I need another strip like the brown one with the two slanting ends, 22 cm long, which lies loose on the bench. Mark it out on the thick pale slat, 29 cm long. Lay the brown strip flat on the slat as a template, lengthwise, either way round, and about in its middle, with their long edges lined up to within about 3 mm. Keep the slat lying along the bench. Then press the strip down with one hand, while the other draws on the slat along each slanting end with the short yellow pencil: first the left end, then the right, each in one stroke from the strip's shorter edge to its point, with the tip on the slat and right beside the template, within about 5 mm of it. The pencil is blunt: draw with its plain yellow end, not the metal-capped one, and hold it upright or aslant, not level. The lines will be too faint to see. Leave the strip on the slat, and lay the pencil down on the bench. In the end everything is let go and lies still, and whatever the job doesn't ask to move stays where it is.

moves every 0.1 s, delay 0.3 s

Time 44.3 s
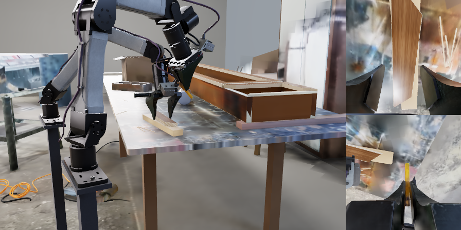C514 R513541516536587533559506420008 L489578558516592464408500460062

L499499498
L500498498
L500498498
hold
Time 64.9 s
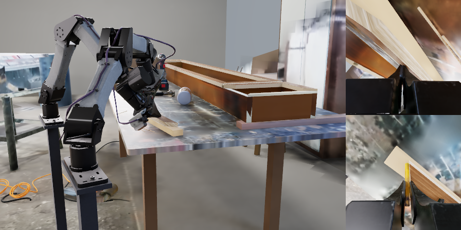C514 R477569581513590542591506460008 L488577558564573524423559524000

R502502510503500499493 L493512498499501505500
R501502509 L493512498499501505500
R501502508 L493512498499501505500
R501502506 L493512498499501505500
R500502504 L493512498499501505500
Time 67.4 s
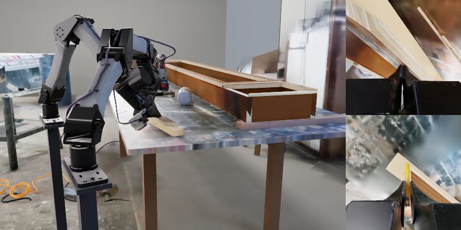C514 R477569583514588546591507459008 L488577558563573524423559524000

R545454453505540521493 L493512498499501505500
R552461441500546522493 L493512499499501505500
R545467432495548520493 L492512500499500506500
R529471431493547522493 L492512500499500506500
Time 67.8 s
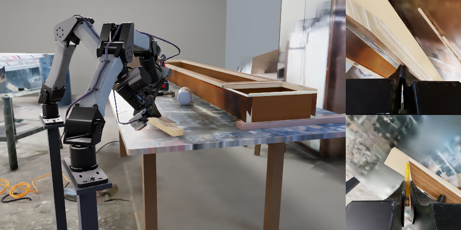C514 R483565578511588546578521441008 L488577557564573523423559525000

R510469433492545522493 L492511500499500506500
R500464434492544521493 L492511500499500506500
R493463434491543521493 L492511500499500505500
R489463433490542521493 L492511500499500505500
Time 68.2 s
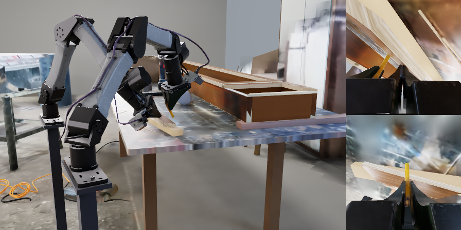C514 R501568556513595529535523409008 L488577557564573524423559525000

R488467440491536518493 L492511500499500505500
R485470448492530517493 L492511500499500505500
R481477470495519513493 L492511500499500505500
R477483486496509511493 L492512500499501505500
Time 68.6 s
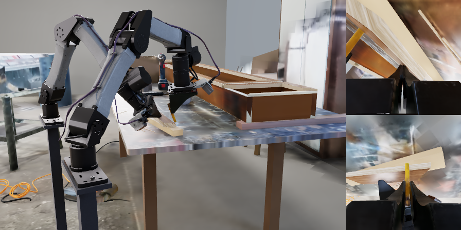C514 R502567536504599511489511401008 L488577557564573524423559525000

R475487495496503509493 L492511501499501505500
R475490499496500509493 L492511501499500505500
R474492501496499509493 L492512500499501505500
R472493503496498509493 L492511501499501505500
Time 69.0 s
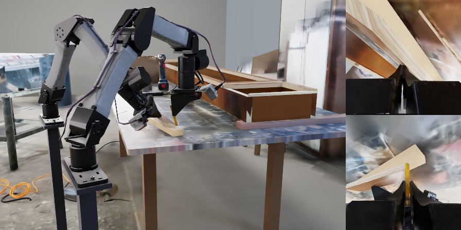C514 R503567532501600508477508403008 L488577557564573524423559525000

R473491502497497508493 L492511501499501505500
R473489501497497508493 L493511501499501505500
R474488500497498508493 L493511501499501505500
R475488499497498509493 L493511501499501505500
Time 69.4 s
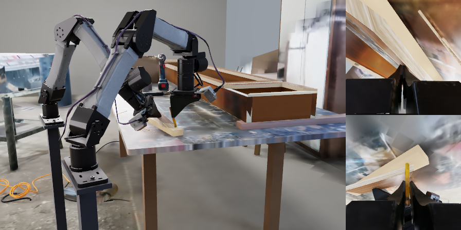C514 R502569535501600507478507403008 L488577557564573524423559525000

R476488497497499509493 L493511501499501505500
R476488496497499509493 L493511501499501505500
R476488495498499509493 L493511501499501505500
R476488496498499509493 L493511501499501505500
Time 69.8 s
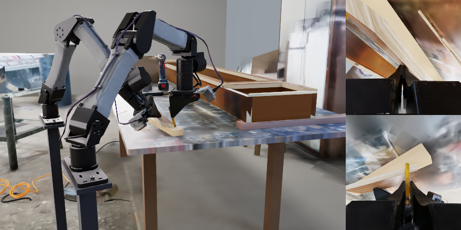C514 R501569535501600507479507402008 L488577557564573524423559525000

R476489495497499508493 L493511501499501505500
R478489494497499508493 L493511501499501505500
R482492491497500507493 L493511501499501505500
R488494490497500506493 L493511501499501505500
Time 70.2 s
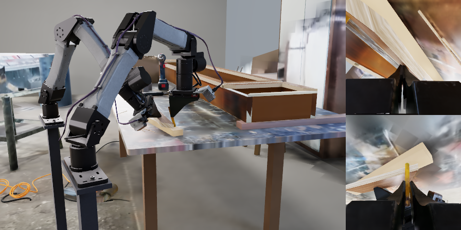C514 R500568536500600507479507402008 L488577557564573524423559525000

R492495490497500504493 L493511501499501505500
R494496491497500503493 L493511501499501505500
R499497494 L493511501499500505500
R503497496 L493511502499500505500
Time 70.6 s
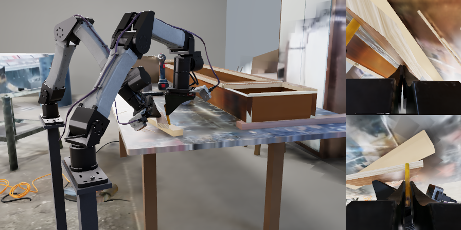C514 R495567536493600506479504402008 L488577557564573524423559525000

R505498498 L493511502499500505500
R506498500501500497493 L493511502499500505500
R506498500501500497493 L493511502499500505500
R506498501501500497493 L493511502499500505500
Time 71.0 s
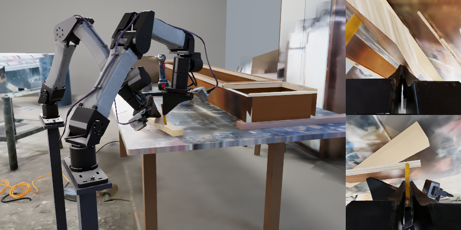C514 R494567534491599504479502402008 L488577557564573524423559525000

R506498501501500497493 L493511502499500505500
R506498501501500497493 L493511502499500505500
R506498501501500497493 L493511502499500505500
R505498501501500497493 L493511502499500505500
R505498501501500497493 L493511502499500505500
R505497500501500497493 L493511502499500505500
R504495500502500497493 L493511502499500505500
R507486499504501496493 L493511502499500505500
R511478499506502494493 L493511502499500505500
R513468498508503493493 L496502501499500503500
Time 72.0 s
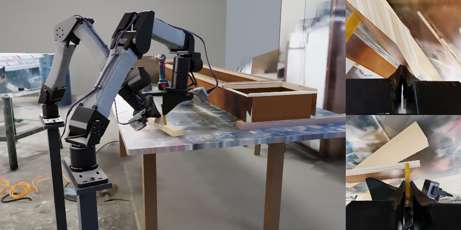C514 R494566534491600504479502402008 L488577557564573524423559525000

R514462498510503492493 L500492500500500500500
R523457494511498487493 L500484500
R530454492512492482493 L499476500
R534459486510480476493 L500466500
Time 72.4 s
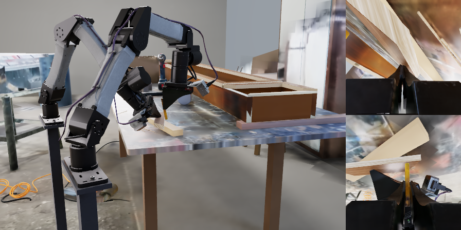C514 R496557534497599511479510403008 L488577557564573524423559525000

R537464484508470471493 L501457500
R536476483505463468493 L496456498495500503521
R535487483502460467493 L491454497491500507521
R533494483500460468493 L495455495482498512527
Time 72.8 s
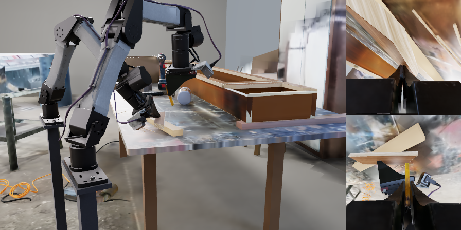C514 R501545529509598519494520402008 L486577557559577524420553527000

R534494486500462469493 L499459497476496516512
R532493489501468472493 L507458500472493516516
R530492492503474476493 L509465504472492518510
R526493498503482481493 L505477504474494520514
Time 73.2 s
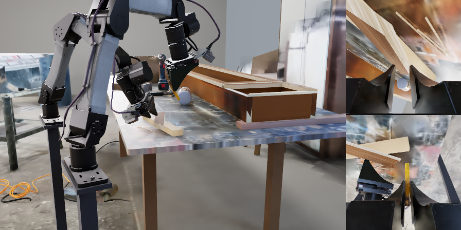C514 R505543520522594524536515408008 L480574552542590511410539522031

R524494501504488485493 L501484503475495521509
R521495506504493488493 L500484502477496519512
R519497508505496490493 L503479502478496516507
R518496509505498491493 L507478503481497512509
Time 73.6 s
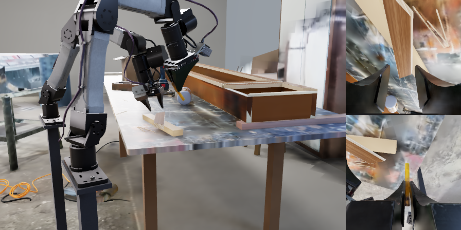C514 R508542515529591529557508418008 L483569553517597485402518503049

R517496509505499492493 L509478504484498509506
R517495509506500492493 L510480506488499504506
R516495509506500493493 L511480507491500500500
R515495508505501493493 L510480507495500497500
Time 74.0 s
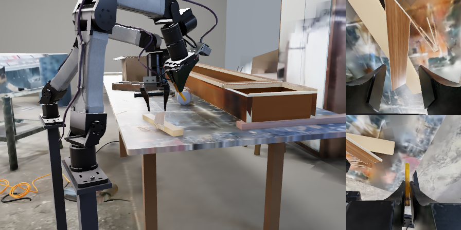C514 R508542514530591529560506420008 L484569552501594466400499495060

R513495508505501494493 L512479507497501495500
R509496507504500496493 L512480507499501493500
R506497505503500498493 L512481508500501493500
R503498503 L512481510501501492500
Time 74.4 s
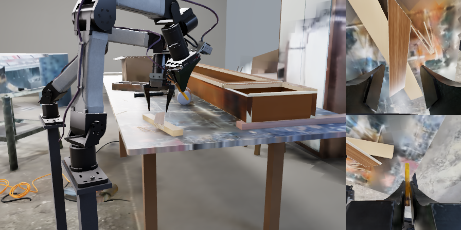C514 R511541515533589532560506420008 L484569552496591460400493493062

R501499502 L513481510501501491500
L514482510501501491500
L513483509501501491500
L511484506501501492500
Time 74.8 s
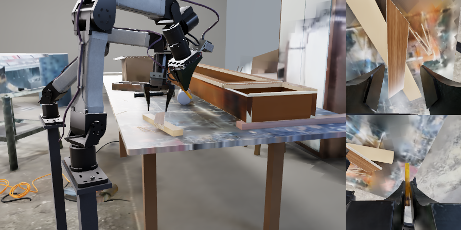C514 R513541516535587534560507420008 L484568552495591459401492493062

L506488504501501495500
L505489502501501495500
L504490502502500496500
L502492502502500497500
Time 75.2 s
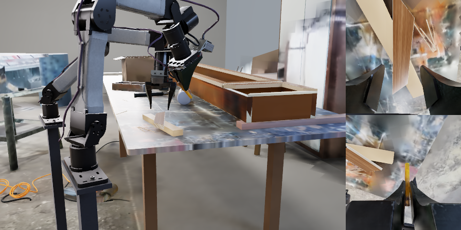C514 R513541517535587534560507420008 L486567553498591458400495494062

L502493501
L501495501
L501497500
hold
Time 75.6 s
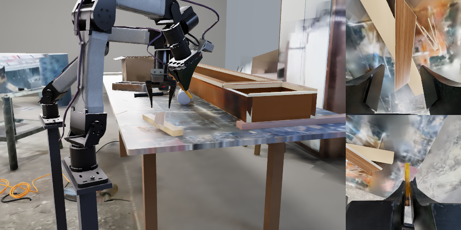C514 R513541517535587534560507420008 L487565554501591459400498495062

L501502499
L501502499
L501502499
L501502499
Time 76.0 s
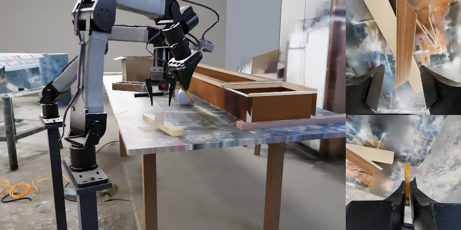C514 R513540517536587534560507420008 L487564554502591460400499495062

L501502499
L501502499
L501502500
L501502500
L500502500
L500502499
L500503500
L500502500
L503505500499500499500
L505507499499501498500
L504514499499502498500
L500521500499503499500
L496527500
L496525501499502499500
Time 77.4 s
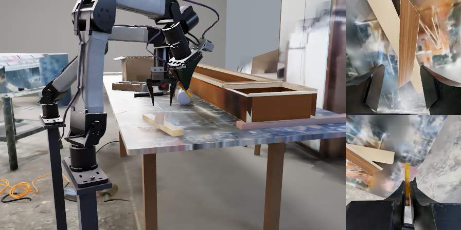C514 R513540517536587534560507420008 L488566554503591460400501495062

L499517500499502498500
L502510500499501496500
L502505500499501496500
L498505500499501498500
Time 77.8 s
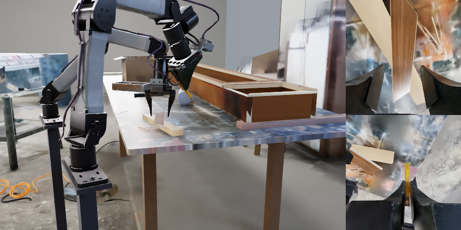C514 R513540517535587534560507420008 L486576554499592460400497496062

hold
L499496500
L498495500
L497495500
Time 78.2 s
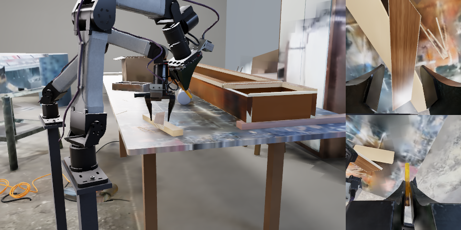C514 R513540517535587534560507420008 L486579554499592460400498496062

L497495500
L497494500
L498494500
L499496500
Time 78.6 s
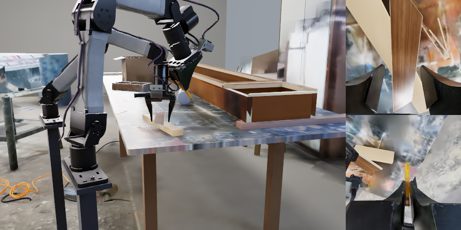C514 R513540517535587534560507420008 L486579554500592460400498496062

hold
hold
L499502500
hold
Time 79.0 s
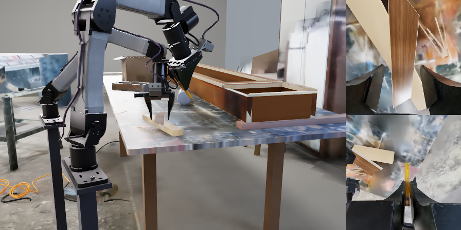C514 R513540517535587534560507420008 L486578554501592460400500497062

hold
L500501500500500501460
L500501500500500501460
L500501500500500501460
L500501500500500501464
L500501500500500501464
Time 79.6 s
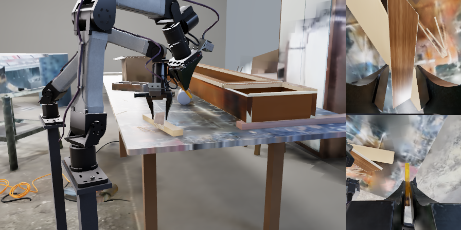C514 R513540517535587534560507420008 L486578554501592460400500497037

L500501500500500501464
L500494499
L499488499
L500481502500496502490
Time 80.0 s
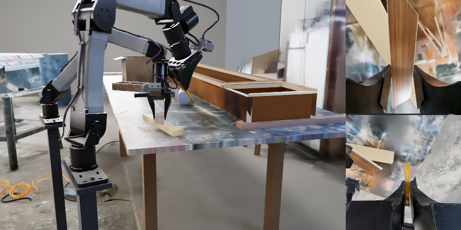C514 R513540517535587534560507420008 L486577555501591460400500497037

L500479505500492503490
L502481510500484504490
L503485513500477505490
L503492514500473506490
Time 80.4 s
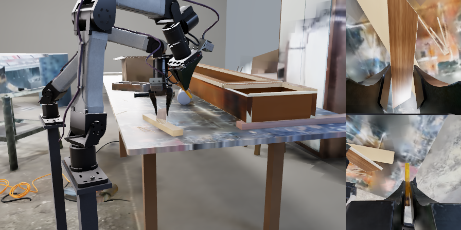C514 R513540517535587534560507420008 L489571555505591459400504496037

L504496513500471506490
L503500511501473505490
L505502510502475503490
L505506508502480500490
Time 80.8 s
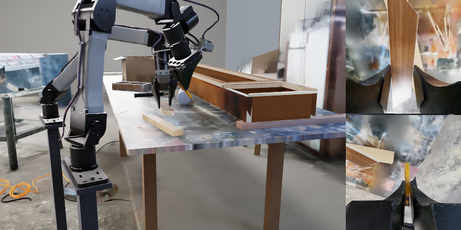C514 R513540517535587534560507420008 L491567558511591459404499472037

L504509506502485499490
L501510504503490498490
L502506502503493495490
L503503500503495494490
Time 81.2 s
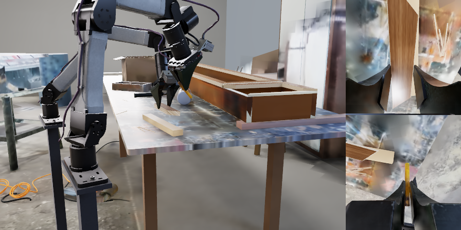C514 R513541517535587534560507420008 L490571559512592461410494457037

L503501498502496493490
L505499498502497493490
L505498499502497494490
L506495499502497494490
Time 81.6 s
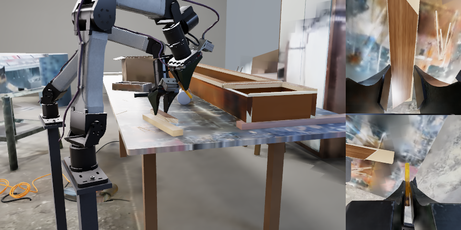C514 R513541517535587534560507420008 L488575560513592462411493454037

L506493499502497495490
L505492500502498495490
L505491500503498495490
L505491500503498495490
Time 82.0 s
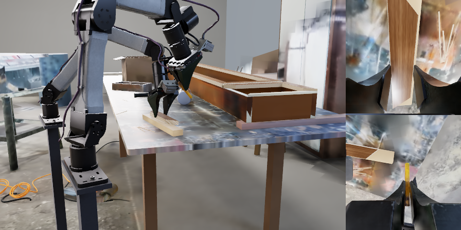C514 R513541517535587534560507420008 L488577560514592462412494453037

L504491500503498495490
L504493499502499496490
L503496498
L501500497
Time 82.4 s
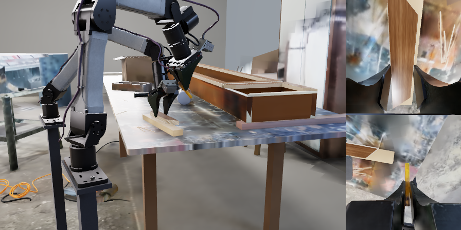C514 R513541517535587534560507420008 L488575561517592464412497452037

L500502498
L499502499
L499502500
L499502500
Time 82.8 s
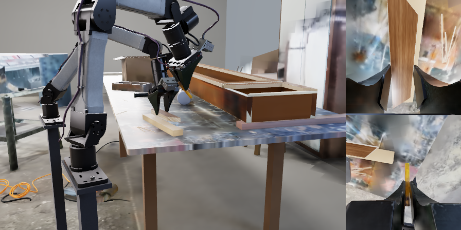C514 R513541517535587534560507420008 L489574560519592465412500452037

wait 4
L497503497
L495505493
L494505490500501501490
L495501488
L499497492
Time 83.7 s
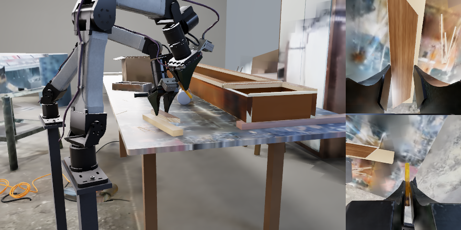C514 R513541517535587534560507420008 L487576559517592465412498452037

L500497496
L502497500
L502497500
L502498500
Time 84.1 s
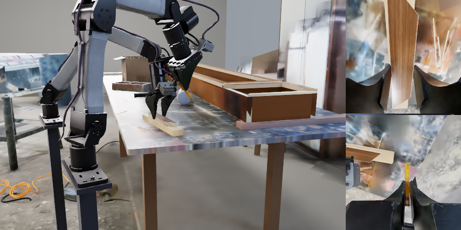C514 R513541517535587534560507420008 L486577556516592465412497453037

L501499500
L501500501
L501501500
L501503500
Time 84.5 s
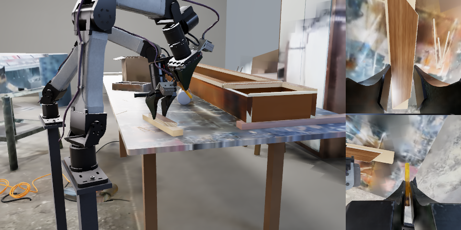C514 R513541517535587534560507420008 L487578556517592464412498453037

L500504501
L500503501
L499503501
L499503501
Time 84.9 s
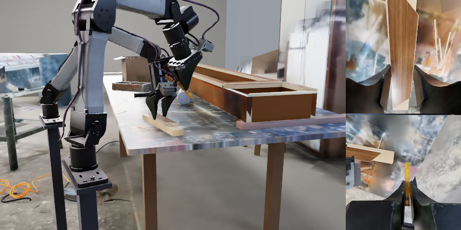C514 R513541517535587534560507420008 L487578556518592464412499453037

L500503501
L499503500
L499503501
L499503501
L499503500
L499503501
L499503500
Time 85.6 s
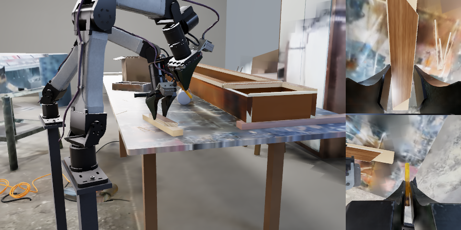C514 R513541517535587534560507420008 L487578556518592465412499453037

L499503500
L499503500
L499503500
L499497500
L500490501
L506481504
L513471506
L518470509
L514480510
L501498511502501506490
L493509510502501508490
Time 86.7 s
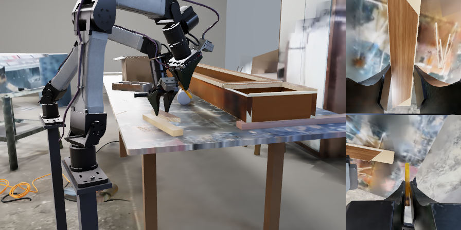C514 R513541517535587534560507420008 L493569556523590464412504453037

L488514507501501507490
L489515504501501505490
L489517503501501504490
L493512501
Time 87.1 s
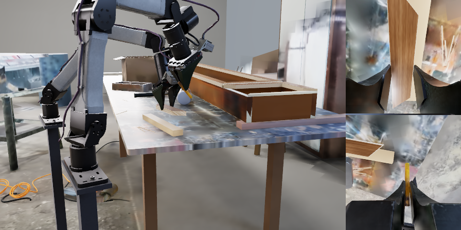C514 R513541517535587534560507420008 L494568557521591465412502452037

L501503500
L504497501500501495490
L507491501499501495490
L506489501500501495490
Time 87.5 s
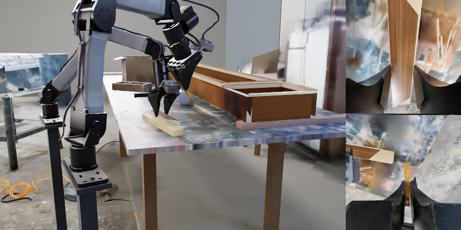C514 R513541517535587534560507420008 L488577558514593466412495452037

L505488501500501496490
L505488501500501496490
L504488501500501497490
L504488501500501497490
